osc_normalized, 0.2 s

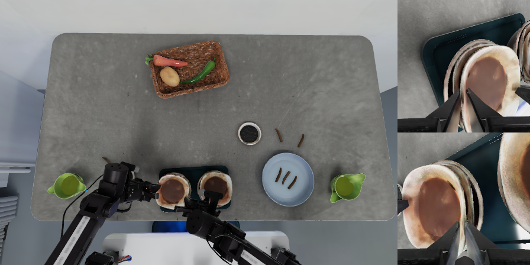R 208 25 77, 38 47 -79, -21 -79 -57, 6. L 252 129 78, 8 -61 -79, -21 -79 58, 7. Camera 303 -6 853, 18 -1 -98, -1 -100 1

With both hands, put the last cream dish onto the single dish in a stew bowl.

[-0.003, 0.000, -0.010, 0.000, 0.000, 0.000, 1.00, -0.003, -0.002, -0.008, 0.000, 0.000, 0.000, 1.00]
